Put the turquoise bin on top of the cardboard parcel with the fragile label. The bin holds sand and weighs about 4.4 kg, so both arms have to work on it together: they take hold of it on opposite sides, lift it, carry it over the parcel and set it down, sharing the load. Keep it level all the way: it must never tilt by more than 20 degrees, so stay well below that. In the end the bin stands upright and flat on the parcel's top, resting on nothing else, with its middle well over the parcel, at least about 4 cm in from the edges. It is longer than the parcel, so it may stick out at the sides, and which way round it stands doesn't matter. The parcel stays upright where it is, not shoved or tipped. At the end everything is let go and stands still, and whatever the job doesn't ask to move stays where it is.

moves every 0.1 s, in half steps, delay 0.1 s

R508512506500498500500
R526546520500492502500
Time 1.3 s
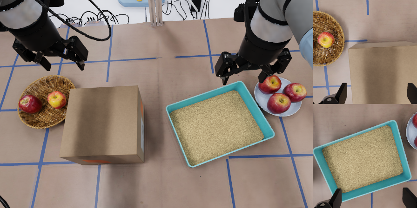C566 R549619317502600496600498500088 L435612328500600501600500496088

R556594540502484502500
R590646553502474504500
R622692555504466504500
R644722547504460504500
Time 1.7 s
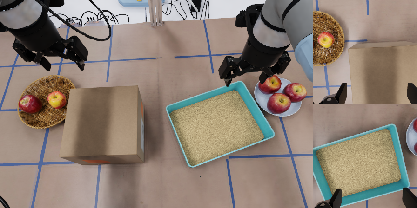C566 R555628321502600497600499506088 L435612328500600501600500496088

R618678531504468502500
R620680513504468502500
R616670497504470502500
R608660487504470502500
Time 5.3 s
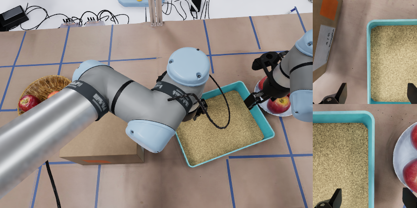C566 R583671323500600500595500532088 L511657302500600500595500531088

L510508490
L504504494
L502502496
hold
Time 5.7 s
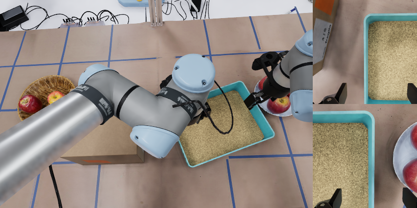C566 R583671323500600500595500532088 L513658300500600500595500532088

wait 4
R500504500 L498508500
R500510500 L496518500
R500516500500500500479 L494528500498500500479
R500522500500500500479 L494538500498500500479
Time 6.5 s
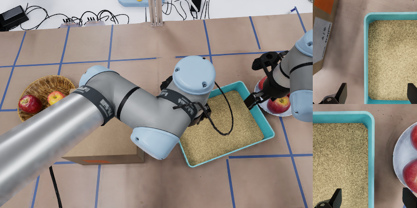C566 R583671323500600500595500532088 L513659300500600500595500532088

R500526498500500500479 L492544500500500500479
R502528498 L492546498
R502528498500500500491 L492548498500500500493
R502528500 L492548498
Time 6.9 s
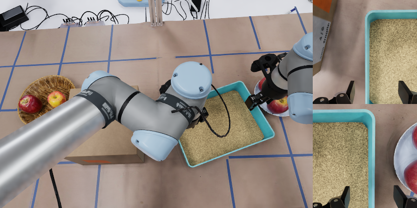C566 R583673323500600500595499532067 L513664299500600500595500532067

R502528500 L490550498
R502528500 L490548498
R502524500 L492540498
R502524498500500502482 L492538498500500500483
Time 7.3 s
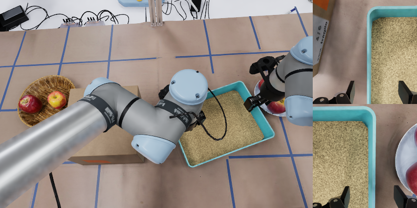C566 R583676323501600500595499532067 L512670299500600500595500532067

R502522498500500502482 L494536498500500500483
R502522498500500502482 L494536500500500500483
R502520500 L494534500
R502520500498500500493 L494532500
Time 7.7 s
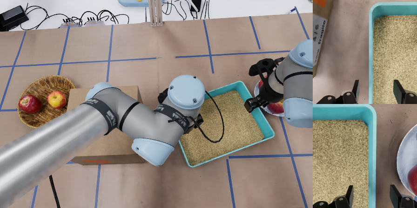C566 R583679323500600500595500532053 L511674299500600500595500532052

R502518500 L494530500
R502518500 L494528500
R502516498 L494524500
R502514498 L496522500
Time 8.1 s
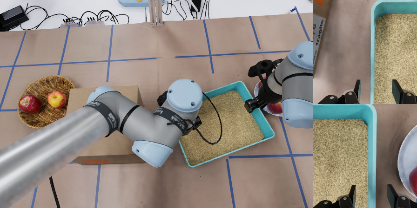C566 R583681323500600500595500532050 L510678298500600500595500532050

R502514498 L496520500
R500512498 L496518500
R500512500 L496516500
R500510500 L496514500
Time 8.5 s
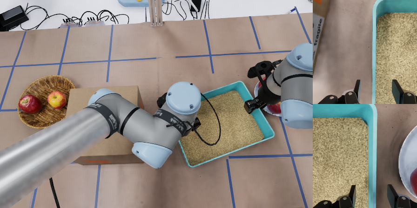C566 R583682323500600500595500532050 L510680298500600500595500532050

R502510500 L498512500
R502508498 L498512500
R502508498 L498510500
R502508498 L498510500
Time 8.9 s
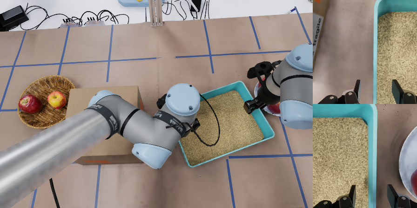C566 R583683323500600500595500532050 L510682298500600500595500532050

R502508498 L498510500
R502508500 L498510502
R502506500 L498508502
R502506500 L498508502
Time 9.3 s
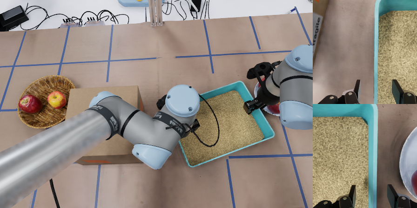C566 R583684323500600500595500532050 L509683298500600500595500532050

R502506500 L496508502
R502506498 L496508500
R502508498 L496508500
R500506498 L498510500
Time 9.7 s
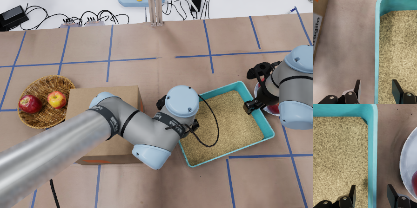C566 R584684323500600500595500532050 L509684298500600500595500532050

R500506500 L498508500
L498506502
hold
hold
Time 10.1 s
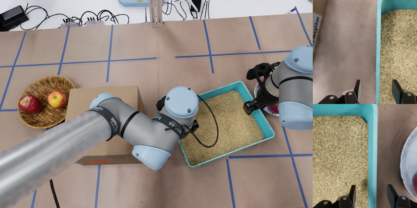C566 R584685323500600500595500532050 L509685298500600500595500532050

hold
R500500500500500500460 L500500500500500500460
R500500500500500500460 L500500500500500500460
R500498500500500500460 L500500500500500500460
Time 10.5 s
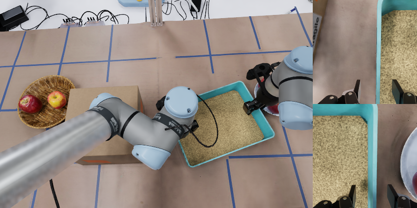C566 R584685323500600500595500532050 L509685298500600500595500532050

hold
R500498500500500500461 L500500500500500500464
R500500500500500500475 L500500500500500500479
R500498500500500500489 L500500500500500500490
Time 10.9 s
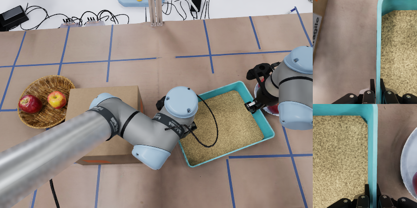C566 R584685323500600500595500532010 L509685298500600500595500532010

R500498500500500500490 L500500500500500500490
R500498500502500500493 L500500500500500500492
R500498500502500500493 L500500500500500500492
R500498500502500500493 L500500500500500500492
hold
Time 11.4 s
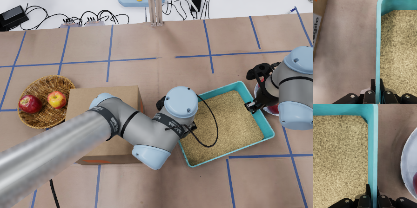C566 R584685323500600500595500532008 L509685298500600500595500532008

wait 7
R500488500 L498488500
R498476500 L498476500
R496464500 L496464500
R496454502 L496452500
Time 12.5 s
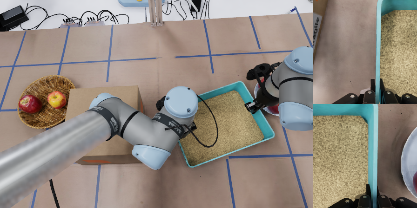C566 R583684323500600499595501532007 L509685298500600499595501532008

R498446508 L498444506
R498444508 L498442506
R498444508 L498442506
R500452508 L498450504
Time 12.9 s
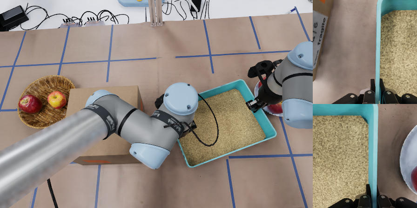C566 R583679322499600499595501532007 L508679297499600499595501532008

R496452506 L496450504
R494452506 L494450504
R492450506 L490448504
R490448506 L488446506
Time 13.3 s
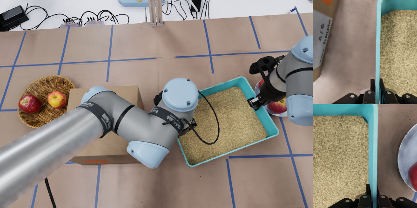C566 R582674322499600499595501532007 L507675297499600499595501532008

R490446506 L488444506
R488446506 L488442506
R488446506 L488442504
R488444506 L488442504
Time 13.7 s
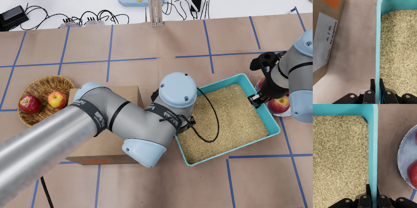C566 R580669322499600499595501532007 L506669297499600499595501532008

R490454506 L490450504
R490454506 L488452504
R488454506 L486452504
R484452506 L484450504
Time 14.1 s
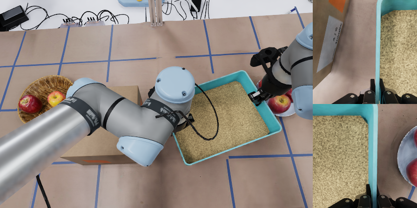C566 R579664322499600499595501532007 L504664297499600499595501532008

R482450506 L482448504
R482448506 L480446504
R480448504 L480446504
R480448504 L478446504
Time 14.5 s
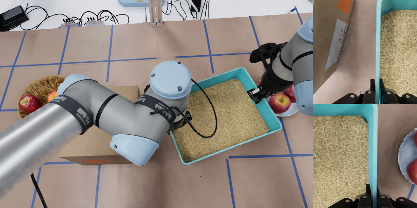C566 R576659322499600499595501532007 L502659297499600499595501532008

R480448504 L478446504
R484456504 L482454504
R484456504 L482454504
R482456504 L480454504
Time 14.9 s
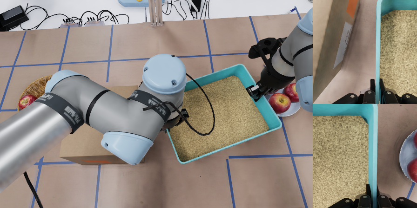C566 R574654322499600499595501532007 L499654297499600499595501532008

R478456504 L478452502
R476454504 L476450502
R476452504 L474450502
R474452506 L474448504
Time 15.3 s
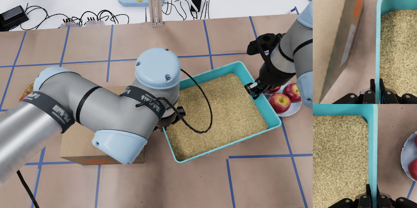C566 R571649322499600499595501532007 L496650297499600499595501532008

R474452506 L472448504
R474452504 L472448504
R480458504 L478456502
R478460504 L478456502
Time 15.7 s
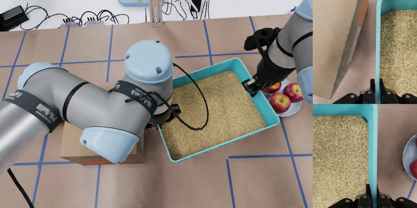C566 R568645322499600499595501532007 L493645297499600499595501532008

R478460504 L476458502
R474458504 L472456502
R472456504 L470454502
R472454504 L470452502
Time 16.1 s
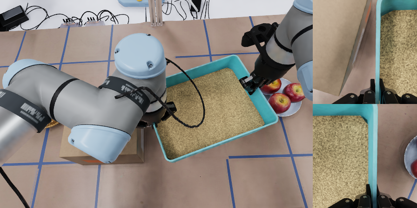C566 R564641322499600499595501532007 L490641297499600499595501532008

R472454504 L470452502
R470454504 L468452502
R470454504 L468452502
R476462504 L474460502
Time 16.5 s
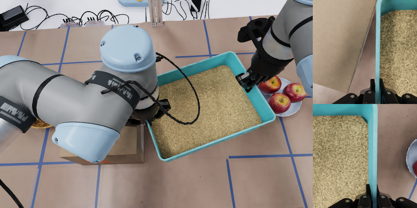C566 R561636322499600499595501532007 L486636297500600499595501532008

R484470504 L482468502
R492480504 L490476504
R498486504 L494482504
R500488504 L498486504
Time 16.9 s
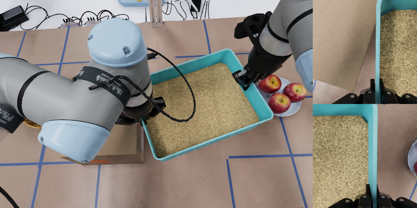C566 R558633322499600499595501532007 L484633297500600499595501532008

R502490504 L500488504
R502492504 L500490504
R502492504 L500490504
R502492504 L500490502
R502492504 L500490502
R502492504 L500490502
R502492504 L500490502
R502492504 L500490504
R502492504 L500490504
R502492504 L500492504
R502494504 L500492504
R490494504 L488492502
R478494504 L476492502
R468494502 L466492500
R460496502 L458492500
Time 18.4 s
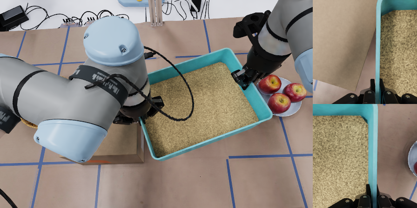C566 R557632322500600500595500532007 L482633297500600499595501532008

R462498502 L462494500
R460498502 L458494500
R458498502 L458494500
R456498502 L454494500
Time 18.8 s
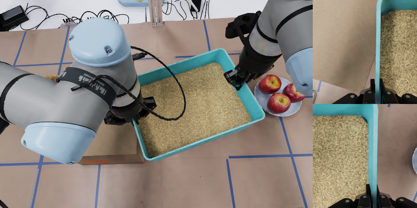C566 R552632321500600500595500532007 L477633297500600499595500532008

R454498502 L452494500
R452498502 L450494500
R452498502 L450494500
R452498502 L450494500
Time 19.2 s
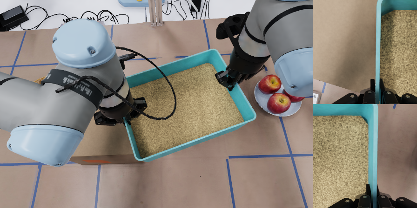C566 R546632321500600500595500532007 L472633297500600499595500532008

R452498502 L450494500
R460498504 L458494500
R460498504 L458494500
R460498504 L458494500
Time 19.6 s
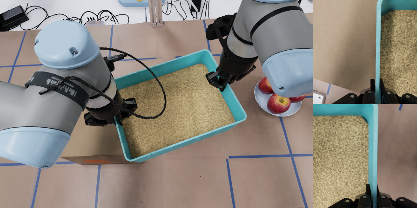C566 R541632321500600500595500532007 L466633296500600499595500532008

R458500502 L456494500
R454500502 L454494500
R454500502 L452494498
R452498502 L450494500
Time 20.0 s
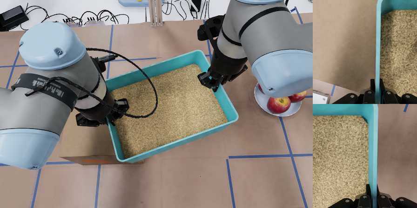C566 R535632321500600500595500532007 L461633296500600499595500532008

R452498502 L450494500
R452498502 L450494500
R460498502 L458494500
R460500502 L458494500
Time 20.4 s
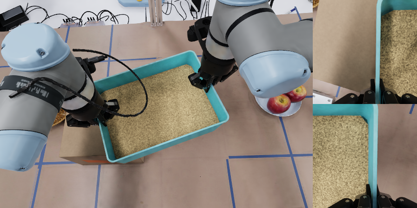C566 R530632321500600500595500532007 L455633296500600499595500532008

R460500502 L458494500
R458500502 L456494500
R454500502 L452494500
R454498502 L450494500
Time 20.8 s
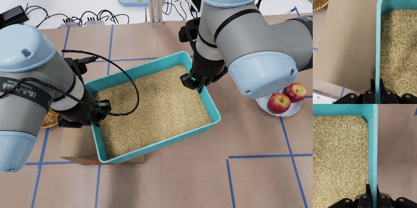C566 R524633321500600500595500532007 L450633296500600499595500532008

R452498502 L450494500
R452498502 L450494500
R452500502 L450494498
R460500502 L458494500
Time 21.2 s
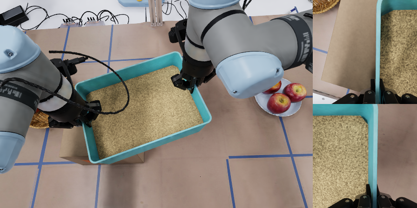C566 R519633321500600500595500532007 L444633296500600499595500532008

R460500502 L458494500
R460500500 L458494500
R458500500 L454494500
R456500500 L452494500
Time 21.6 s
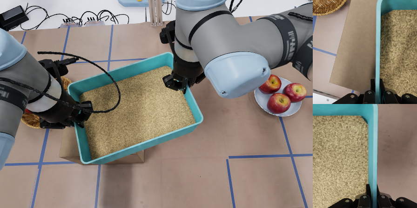C566 R513633320500600500595500532007 L439633295500600499595500532008

R454500500 L450494500
R452500500 L450494500
R452500500 L450496500
R452500502 L450496500
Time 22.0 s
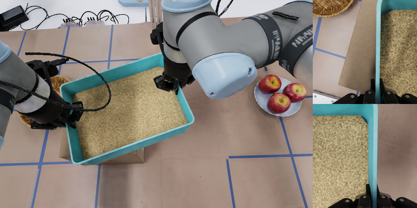C566 R508633320500600500595500532007 L433633295500600499595500532008

R460498502 L458496500
R460498502 L458494500
R460498500 L456494500
R458498500 L454494500
